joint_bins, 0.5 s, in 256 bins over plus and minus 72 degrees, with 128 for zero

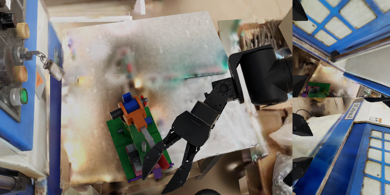R joints 8 -90 21 -136 -52 -8 44, 238 -65 218, -14 92 -37, 99 15 0, 46. L joints 136 39 -172 -118 -164 69 48, 265 234 528, 54 -9 -84, -16 -99 0, 108. Camera 169 35 1039, 26 -26 -93, -71 -71 0

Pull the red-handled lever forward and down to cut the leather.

129 131 129 129 131 129 129 105 128 128 128 128 128 128 128 255
